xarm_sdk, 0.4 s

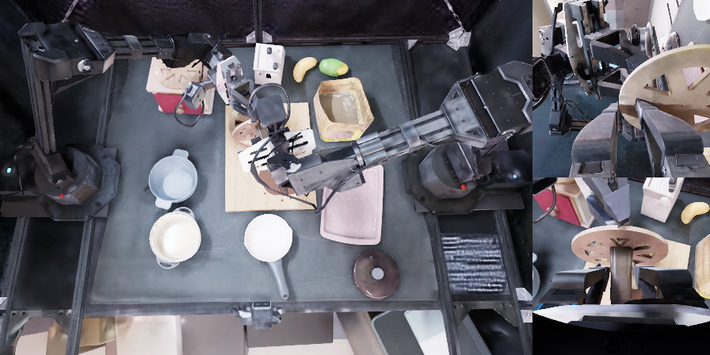R 43 -15 175, 69 24 -68, 32 -95 -1, 24. L 84 1 201, -85 -52 0, -1 0 -100, 16. Camera -282 -15 874, 32 0 -95, -2 -100 -1
right.set_servo_cartesian([42.7, -14.7, 175.5, -179.3, -46.9, 18.4])
right.set_gripper_position(348)
left.set_servo_cartesian([84.1, 0.9, 201.0, -89.8, -0.2, 121.6])
left.set_gripper_position(228)

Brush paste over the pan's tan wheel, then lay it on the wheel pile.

right.set_servo_cartesian([44.0, -17.5, 180.8, -178.7, -47.3, 17.8])
right.set_gripper_position(0)
left.set_servo_cartesian([81.7, 0.6, 201.4, -89.8, -0.3, 121.3])
left.set_gripper_position(0)
